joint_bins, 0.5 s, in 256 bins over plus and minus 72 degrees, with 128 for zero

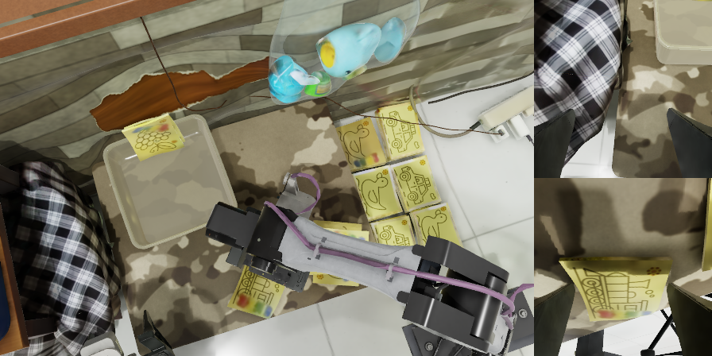R joints 50 119 82 -54 0 91, 211 4 15, -1 -1 -100, -65 -76 2, 87. L joints -55 22 15 -29 -54 -30, 196 251 121, 94 7 -34, 8 -100 0, 87. Camera 180 14 948, 20 -7 -98, -31 -95 0

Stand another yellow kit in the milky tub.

128 128 128 129 128 128 255 128 128 128 128 128 128 255
